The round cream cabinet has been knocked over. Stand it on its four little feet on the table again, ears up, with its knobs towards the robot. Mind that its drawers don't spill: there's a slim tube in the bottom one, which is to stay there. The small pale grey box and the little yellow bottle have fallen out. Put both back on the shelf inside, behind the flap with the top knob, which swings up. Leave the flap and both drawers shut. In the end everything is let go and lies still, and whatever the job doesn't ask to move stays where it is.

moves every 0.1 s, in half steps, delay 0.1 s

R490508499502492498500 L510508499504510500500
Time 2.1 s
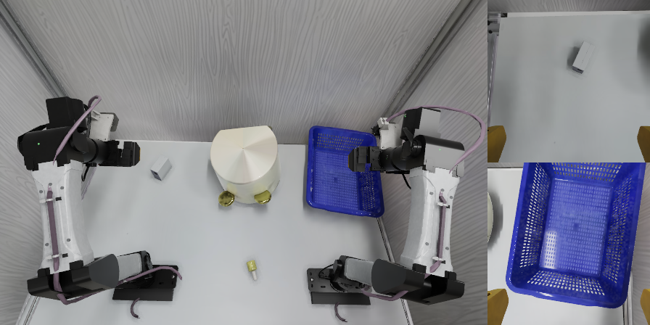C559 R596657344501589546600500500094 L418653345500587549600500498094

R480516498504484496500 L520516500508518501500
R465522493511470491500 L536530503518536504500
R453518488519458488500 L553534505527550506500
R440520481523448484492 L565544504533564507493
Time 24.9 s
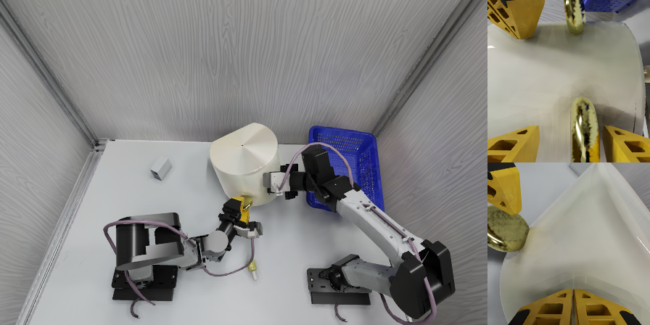C559 R524685343426559532496448585000 L508700330548506587530593477044

L507516507501504510500
L505518506501504510500
L502518504501504510500
L498518504501502510500
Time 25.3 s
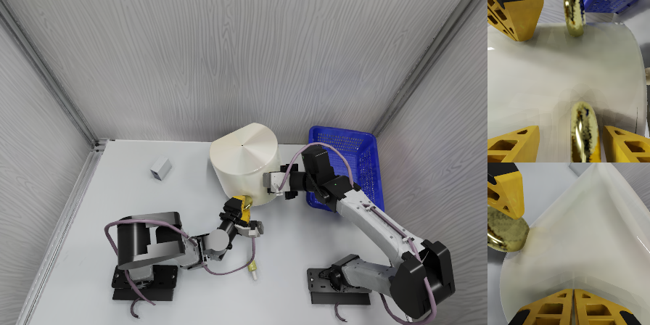C559 R524685343426559532496448585000 L509700331549506587529593477044

L498518504501502510500
L498518504501502510500
L498516504501502508500
L498518504501502510500
L500514502501502508500
L500510502501502506500
L500510502501502506500
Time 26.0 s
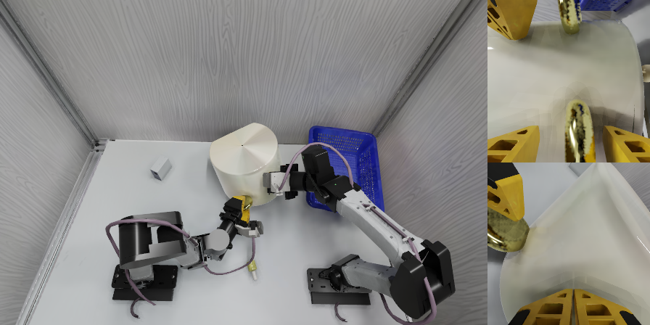C559 R524685343426559532496448585000 L508701331548507587528593477044

L500510502
L500510502
L500510502
L500510502
L500510502
L500506500
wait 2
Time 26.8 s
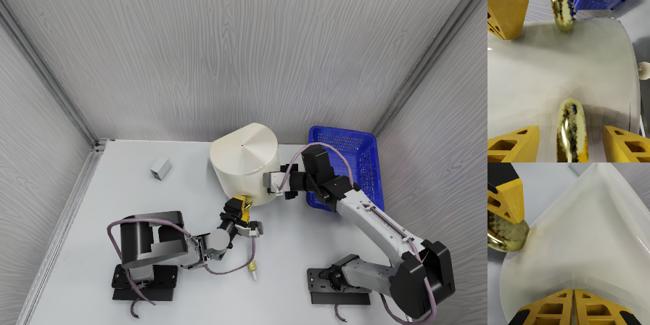C559 R524685343426559532496448585000 L508702331549508587526594477044

hold
L498502500500502500460
L498502500500500500460
L498502500500500500480
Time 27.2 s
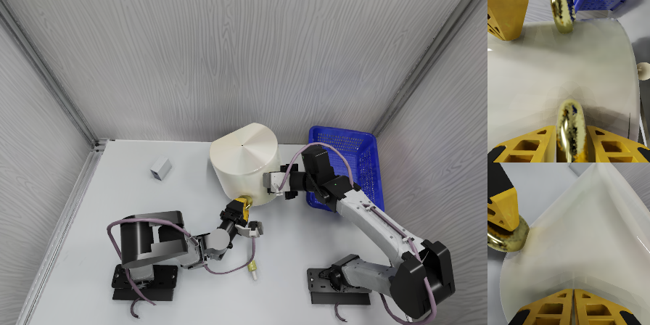C559 R524685343426559532496448585000 L509702331549508587525594477018

L498502500500500500485
L498502500500500500485
L498502500500500500485
hold
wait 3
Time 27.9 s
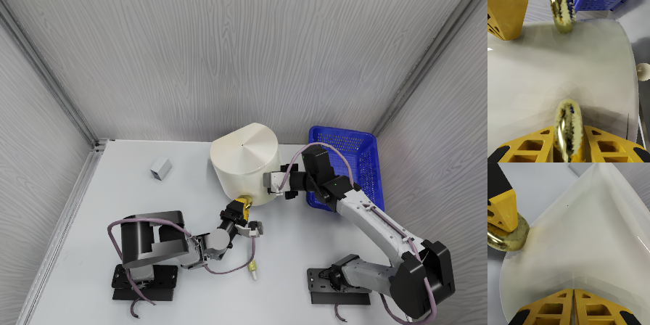C559 R524685343426558532496448585000 L509702331549508587526594477016

R503504492
R507508485498500498500 L500502500
R514506475
R519502466
R524500456500498500500 L492500499496502500490
R526504454 L484500499
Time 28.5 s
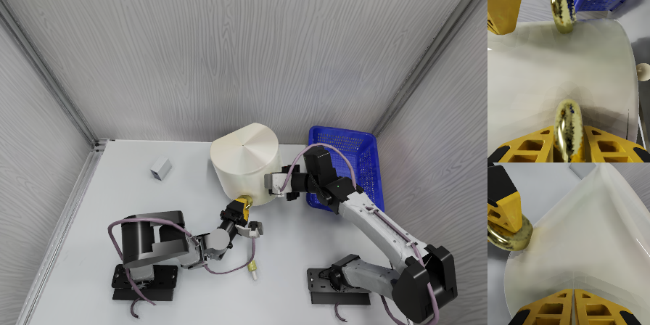C559 R525684341426558533496447585000 L509703331550508587525594477016

R526510454498496500514 L478500502492506501490
R524512458500496500506 L474498502488506501490
R523514466504494504500 L472496504486510499490
R522514472509492507500 L468492507484512497490
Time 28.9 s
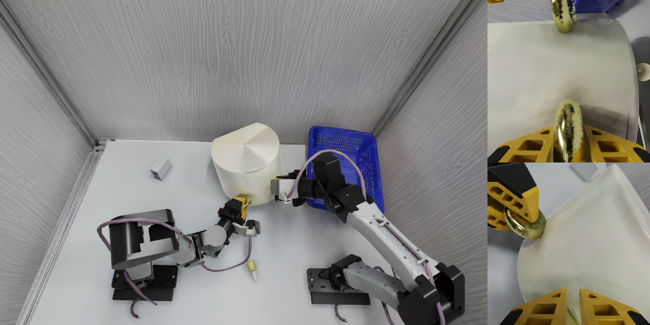C559 R529683337426557535497445584005 L507701332553511584522594474016

R520516480511490509508 L469492509482512498490
R517516482513490511508 L469492509482514498490
R517516482515488511509 L473488510482516496490
R516518481515488511505 L477482512484518495490
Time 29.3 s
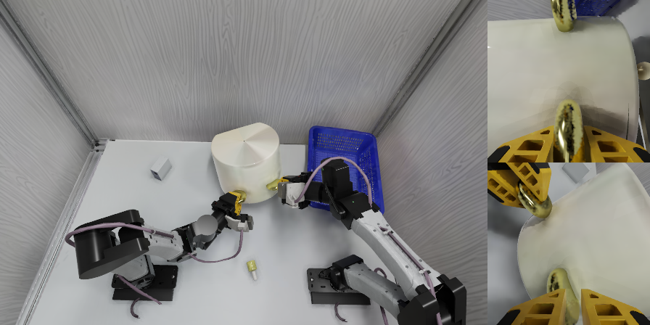C559 R533683337423551540500438579011 L503699335559517579519592466016

R516516481515486511508 L483476514486520497490
R516518479515486511506 L489468515490520497490
R514518479515486513508 L491468515490522499490
R514518479515486513505 L491470513490524501490
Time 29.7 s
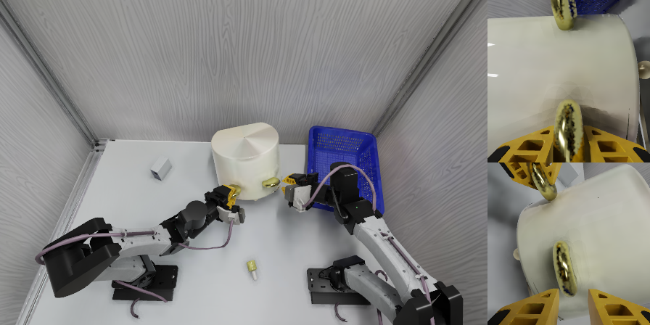C559 R537683339420542544502430571021 L499696338565524572515589457016

R508520479509486509508 L491470513492526501490
R502524482505486508506 L491472511494528501490
R493524485501490506508 L493474507496526500490
R487532489494494503505 L496476504496524500490
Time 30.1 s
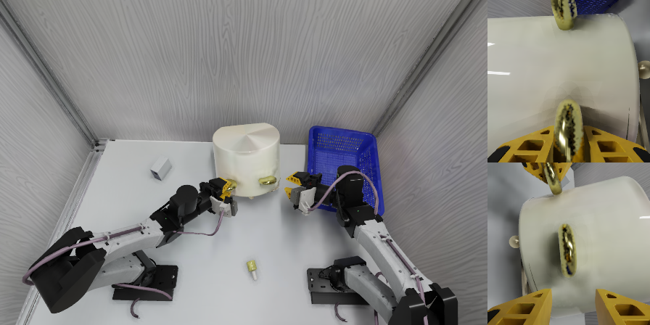C559 R539683339417534545504424565031 L495693342572529563509587451016

R483532489490496501508 L500478500498518500490
R483528493490496501506 L502480498500514500490
R484526495490498501507 L505482494502510500490
R484524497492498501505 L507482491502508498490
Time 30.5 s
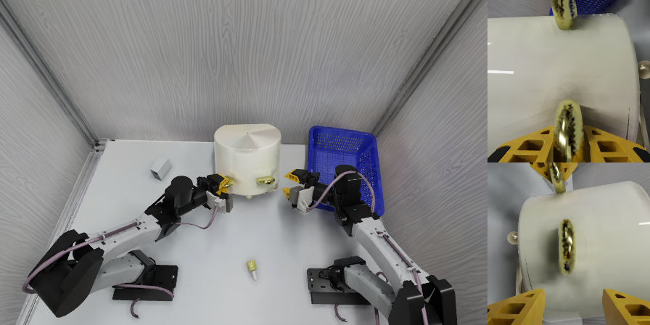C559 R538684341416532544504423564041 L494692344575531558504586449016

R486520495492498501500 L507488493500506498490
R489518493492500499500 L508494495
R491516491492500501500 L507494493
R493514491494500501500 L507494493
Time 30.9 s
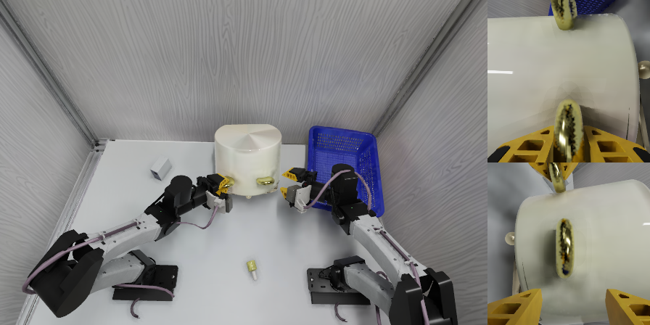C559 R536685342416532544504423564044 L494692344576531557503586449016

R495510488494498501500 L507494493
R495510486496496500500 L507494493
R495510486 L507494493
R495510486 L507494493
R495510486 L508494495
R495510486 L508494495
R495510486 L508494495
R495510488 L508494495
R497508488 L508494495
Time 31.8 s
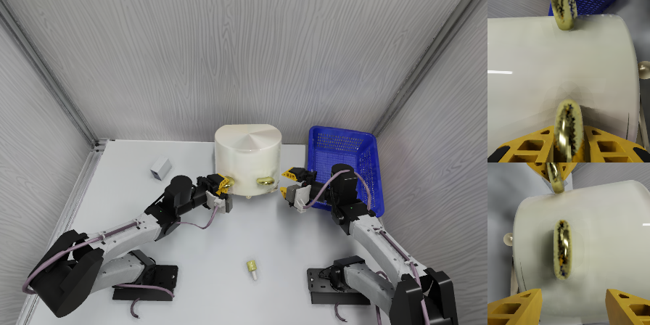C559 R536685342416532544504423564044 L494692344576531557503586449016

R499506492 L506494495
R499504492 L506494495
R499504494 L506494495
R499502494 L506494495
R499502494 L506494497
R499502494 L506494497
R499502494 L506494497
R499502494 L506494495
R499502494 L506494497
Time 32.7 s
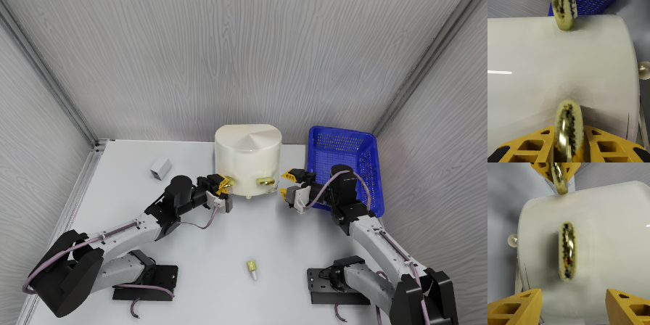C559 R536686341416533543504424565044 L494692344576531557503586449016

L504494498
L504494498
L506494497
L506494497
L506494497
L504494498
L504494498
L504494498
L506494497
R500500502 L506494497
L504494498
L504494498
L504494498
L504494498
L504494498
L504494498
L506494497
L506494497
L504494498
L504494500
L504494500
L504494498
L504494498
L504494500
L504494500
L504494500
L504494500
L504494500
L504494498
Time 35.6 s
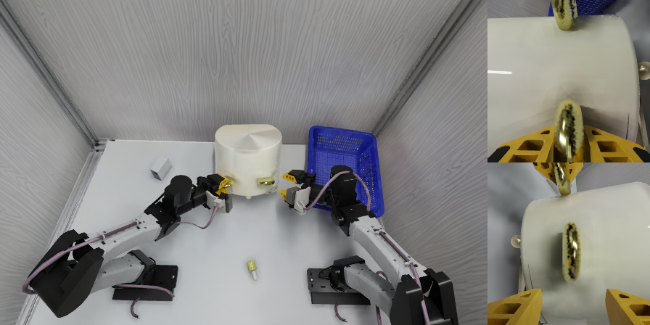C559 R536686340416533542503424565045 L494692344576531557503586449016

L504494498
L502494498
L504494498
L504494498
L502494498
L502494498
L504494498
L504494498
L502494498
R494504501498500500500 L502494498
R490508501 L502494498
R478512502496502500500 L504494498
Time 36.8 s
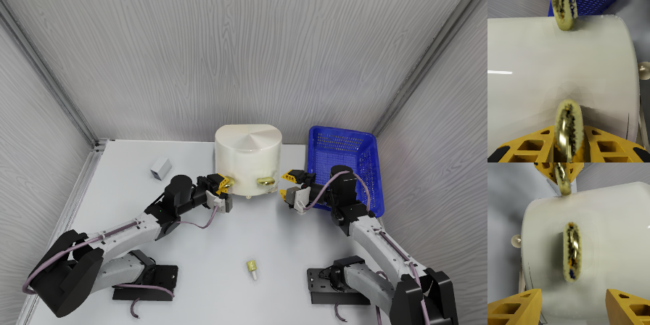C559 R536686340415533542503424565045 L494692344576532556503586449016

R470518501494504501500 L504494498
R468524503492506499500 L502494498
R470528507490508499500 L502494498
R473524512492508499500 L502496498
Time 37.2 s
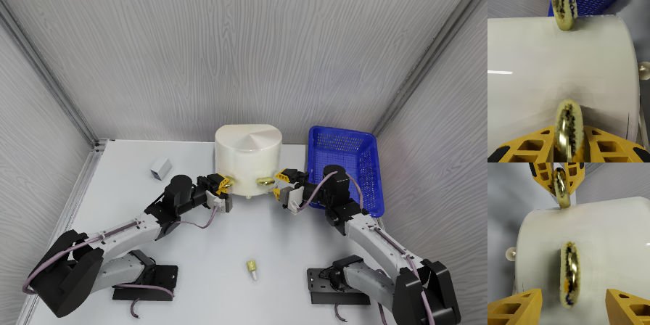C559 R530686341414531540502423563045 L494692344576532556503586448016

R477516516494510499500 L502494498
R487512513494510499500 L504496498
R487502517496508500494 L504494498
R486496519500508500494 L502496498
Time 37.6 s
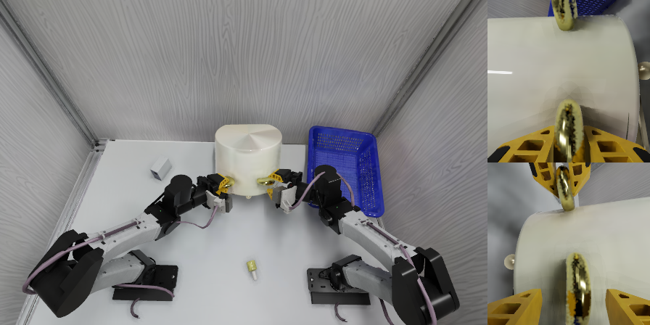C559 R526688342414532541502424565043 L494692344576532556503586448016

R484492519500506502500 L502496498
R486488519502506502500 L504496498
R489490517500506502500 L502496498
R493492513500506502500 L502496498
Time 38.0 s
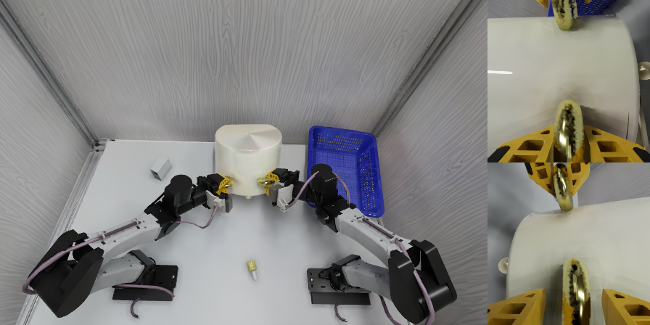C559 R524689343415532541502424565039 L494692344576532556503586448016

R495490510500506502500 L502496498
R499496506 L502496498
R500502504498504500500 L504496498
R502508502496504498500 L502496498
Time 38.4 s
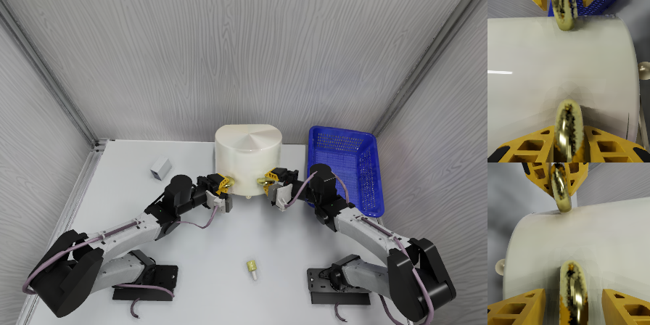C559 R523689344415532541503423564039 L494692344576532556503586448016

R502508500496504498500 L502496498
R502508500496504498500 L502496498
R502508502496504498500 L502496498
R502506502 L502496498
R502506502 L502496498
R502506502 L502496498
